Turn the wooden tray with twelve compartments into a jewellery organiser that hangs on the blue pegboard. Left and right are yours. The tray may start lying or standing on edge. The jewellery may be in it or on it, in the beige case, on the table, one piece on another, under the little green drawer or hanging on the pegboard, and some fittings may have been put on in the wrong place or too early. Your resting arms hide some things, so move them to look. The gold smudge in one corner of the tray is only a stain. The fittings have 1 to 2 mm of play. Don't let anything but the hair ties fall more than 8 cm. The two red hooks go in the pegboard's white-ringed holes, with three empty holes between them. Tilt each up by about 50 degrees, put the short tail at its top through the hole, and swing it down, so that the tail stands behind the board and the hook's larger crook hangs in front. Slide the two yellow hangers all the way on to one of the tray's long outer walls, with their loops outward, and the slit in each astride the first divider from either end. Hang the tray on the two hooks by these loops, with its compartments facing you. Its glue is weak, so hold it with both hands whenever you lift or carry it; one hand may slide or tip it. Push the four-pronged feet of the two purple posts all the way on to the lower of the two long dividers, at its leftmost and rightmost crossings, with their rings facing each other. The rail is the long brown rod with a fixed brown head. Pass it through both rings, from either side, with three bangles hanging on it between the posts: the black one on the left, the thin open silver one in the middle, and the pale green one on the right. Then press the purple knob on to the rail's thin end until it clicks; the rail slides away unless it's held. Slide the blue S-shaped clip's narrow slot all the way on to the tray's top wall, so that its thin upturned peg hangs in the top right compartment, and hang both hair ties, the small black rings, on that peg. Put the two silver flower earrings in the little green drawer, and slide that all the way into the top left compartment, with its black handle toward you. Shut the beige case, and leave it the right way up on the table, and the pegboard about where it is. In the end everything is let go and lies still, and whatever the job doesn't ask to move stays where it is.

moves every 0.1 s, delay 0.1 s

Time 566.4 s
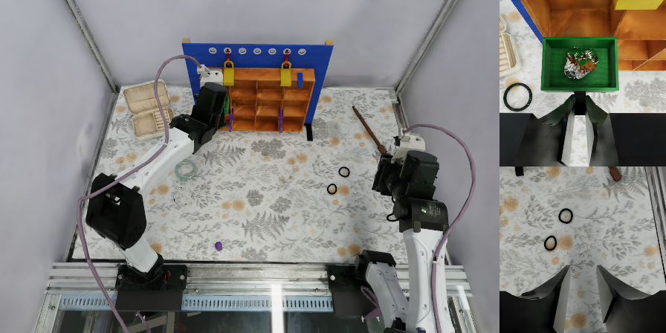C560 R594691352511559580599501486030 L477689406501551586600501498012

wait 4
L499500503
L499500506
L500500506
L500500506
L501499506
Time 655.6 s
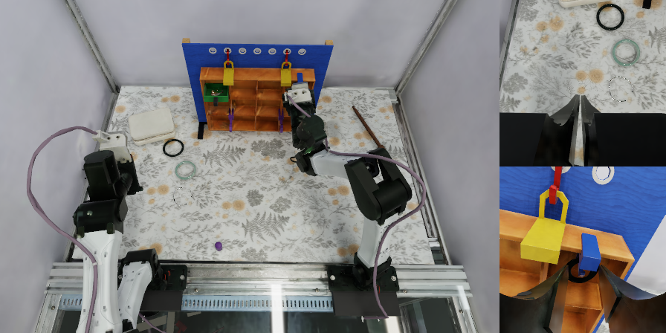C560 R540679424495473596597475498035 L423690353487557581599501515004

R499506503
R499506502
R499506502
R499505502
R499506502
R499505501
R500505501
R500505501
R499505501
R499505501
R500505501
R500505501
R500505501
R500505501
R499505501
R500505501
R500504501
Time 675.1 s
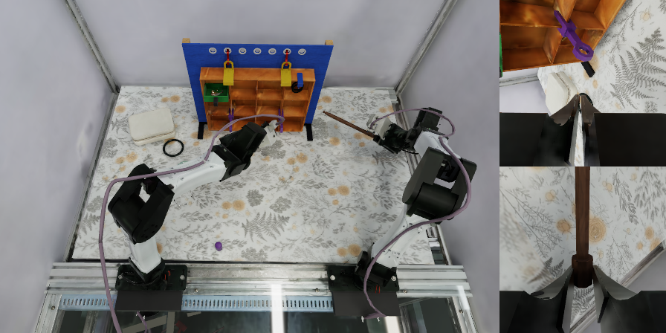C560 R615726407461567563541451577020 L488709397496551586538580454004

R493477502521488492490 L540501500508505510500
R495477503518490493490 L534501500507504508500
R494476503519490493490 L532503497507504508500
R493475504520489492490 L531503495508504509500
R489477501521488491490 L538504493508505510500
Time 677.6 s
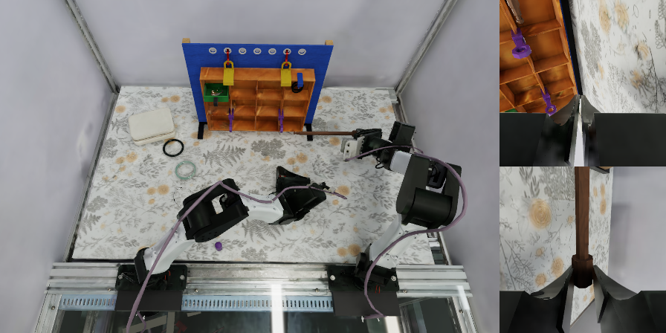C560 R594723411449547571500417555020 L531731380507536593489593465004

R500484501506502499490 L503495497503499501500
R501485500506502499490 L503494498503498500500
R500485500505502499490 L502494498503498500500
R500485500505501499490 L502494498503498500500
R500485500505501499490 L502495498503498500500
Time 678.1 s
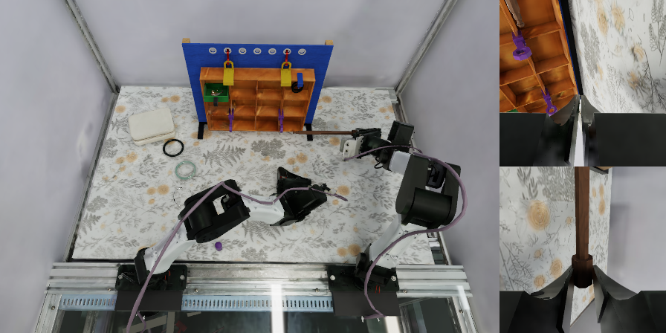C560 R594723411449547572500416555020 L531731380507536593489593465004

R500485500505501499490 L502495498503498500500
R500485500505501499490 L502495498503498500500
R500485500505501499490 L502495498503498500500
R500485500505501499490 L502495498503498500500
R500485500505501499490 L502496498
R500486500505501499490 L501497498
R500489500504501499490
R499495500
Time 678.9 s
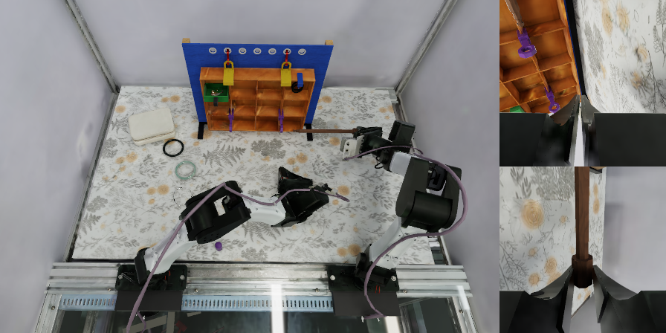C560 R594720411450545574500414552020 L532730380506533594489594467004

hold
hold
hold
hold
hold
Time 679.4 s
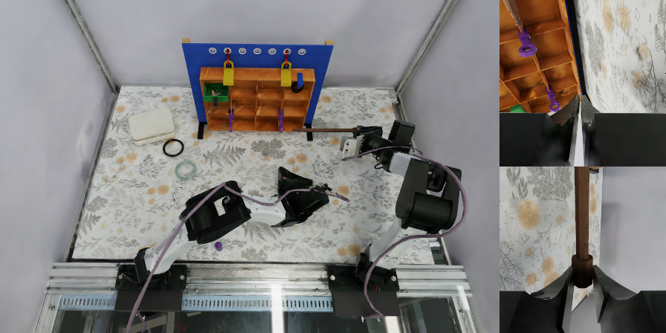C560 R594720411451545575500414551020 L532730380505533594489594468004

hold
hold
hold
R497499501500500501490
R494499501
R491499501499499502490
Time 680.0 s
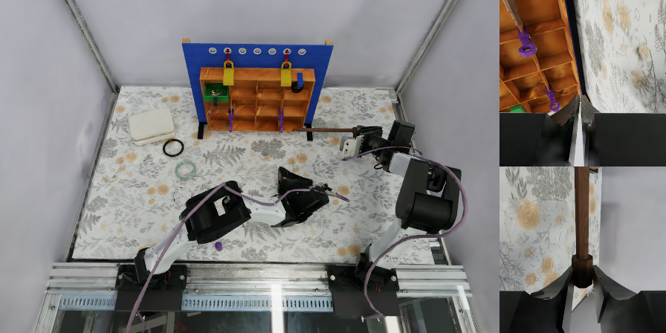C560 R593719411450544575500414551020 L532730380505533594489594468004

R493500500
R494499501
R494499501
R493499501
R495499501
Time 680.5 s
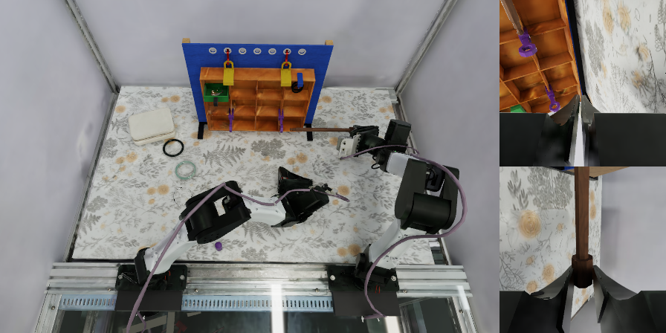C560 R590719411449544574501414552020 L532730380505533594489594468004

hold
hold
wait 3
R498500500
R495500499499501500490
R492499499
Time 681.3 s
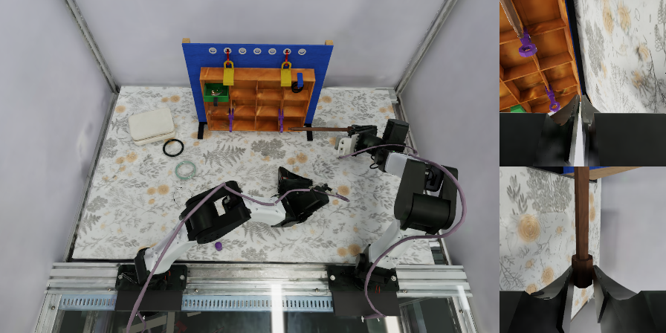C560 R589719411450544574501415552020 L532730380505533594489594468004

R491498499
R495498500
hold
hold
hold
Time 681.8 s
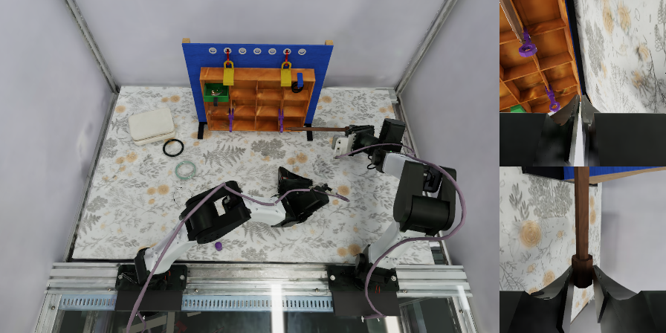C560 R587719411450545574501415552020 L532730380505533594489594468004

hold
R497500500
R494499500
R491499500
R489498500
R493498501
R494498501
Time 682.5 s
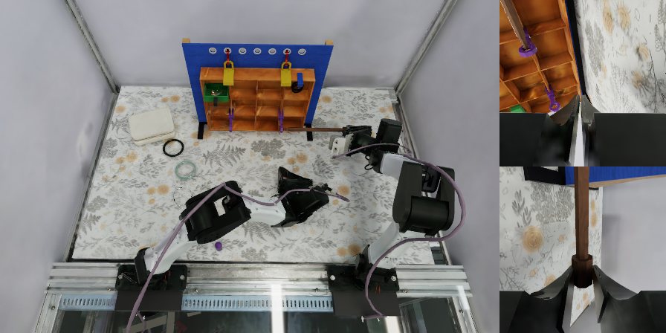C560 R584719411450545574501415553020 L532730380505533594489594468004

R494498501
R491498501
R490498500
R490497501
R491497501
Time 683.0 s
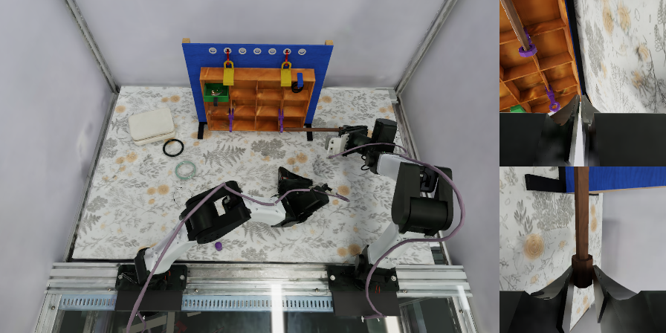C560 R581719411450545574501415553020 L532730380505533594489594467004

R491497501501501499490
R491498501
R494498501
R497498501
hold
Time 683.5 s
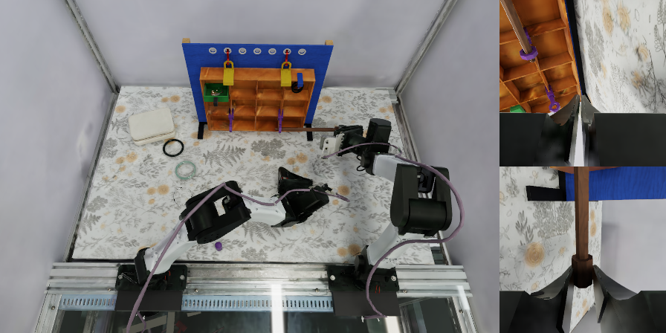C560 R578719411450545574501415553020 L532730380505533594490594467004

hold
R500498501
R500498501
R500498501
R499498501
R499498501
R499498501
R500498501
R500498501
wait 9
R497499500
R494498501
R492499501
R491499500
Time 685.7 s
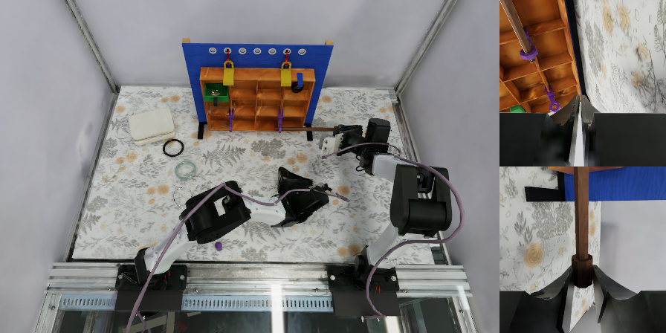C560 R577718411450545574500415552020 L532730380505533594490594467004

R491500500
R493501500
R492501500
R493502500
R493502500
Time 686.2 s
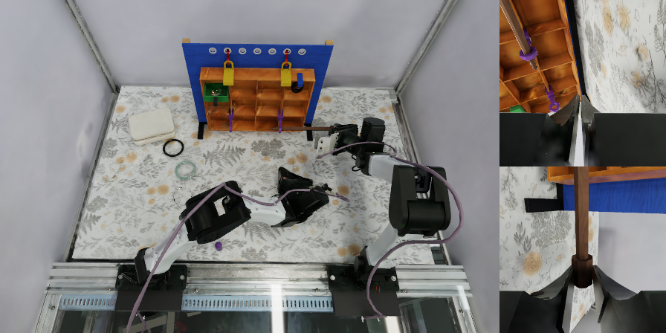C560 R573718411450545574499414552020 L532730380505533594490594467004

R493502499
R493502499
R493503499
R493503499
R493503499
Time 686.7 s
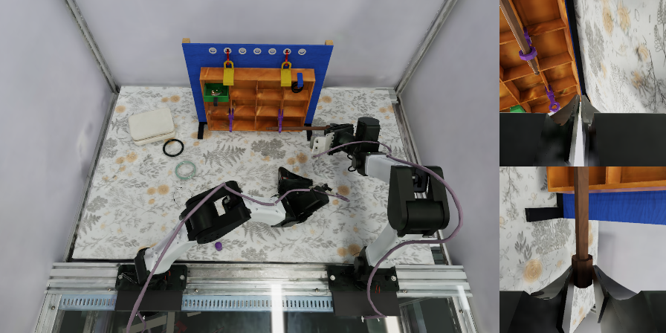C560 R570717412450545574499414551020 L532730380505533594490594467004

R494504499
R493504499
R493504499
R494504499
R494505499
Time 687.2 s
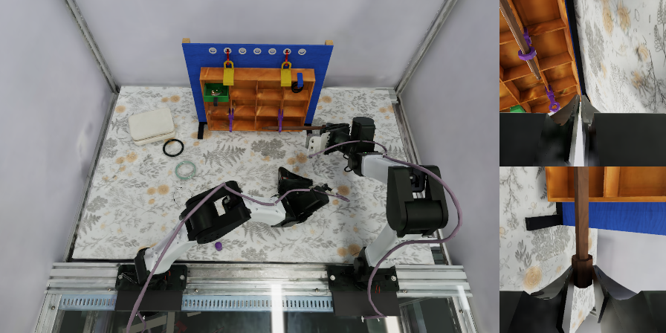C560 R567717412450545574499414551020 L532730380505533594490594467004

R493504499
R493504499
R493505499
R493505500
R494505500
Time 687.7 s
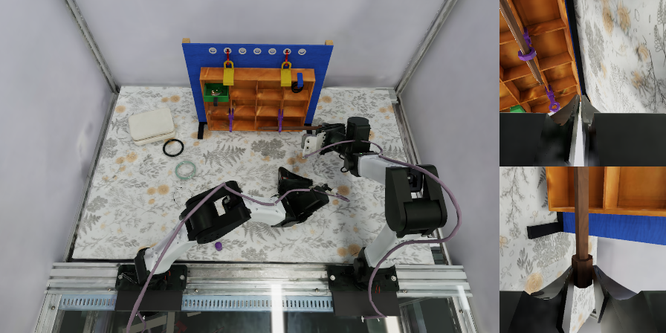C560 R564717411450545574499414551020 L532730380505533594490594467004

R493505500
R493505500
R494505500
R493505501
R493505501
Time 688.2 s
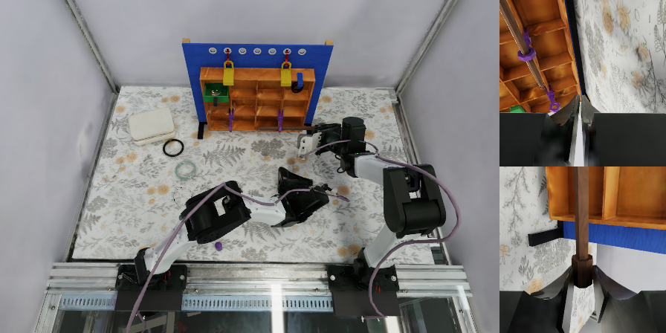C560 R560717411450545574499414551020 L532730380505533594490594467004

R493505501
R493505502
R493505502
R493505502
R493505503
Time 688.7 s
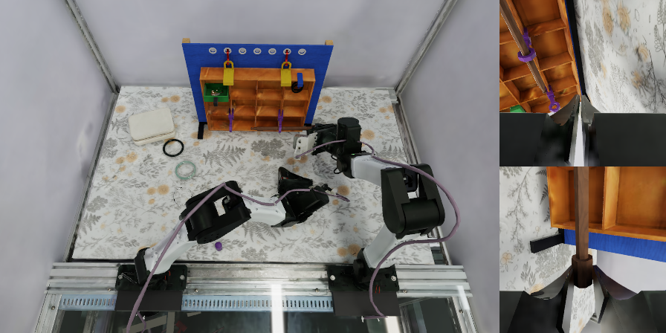C560 R557717411450545574499414551020 L532730380505533594490594467004

R492505503
R493505504
R492505504
R492505505
R493505505
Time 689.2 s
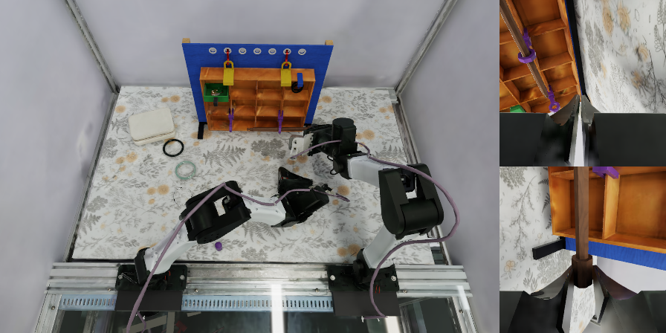C560 R554717410450545574499414552020 L532730380505533594490594467004

R495505506
R498505506
R500505507
R500505507
R500505507
